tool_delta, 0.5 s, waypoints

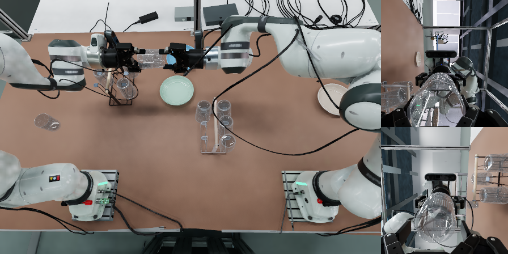R -134 590 489, -100 1 0, 1 100 0, 88. L -190 591 494, 100 0 -4, 0 -100 1, 79. Camera 936, -2 95 32, 100 2 0

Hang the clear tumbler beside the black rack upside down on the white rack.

R507501507501500501477 L501500500500500500460
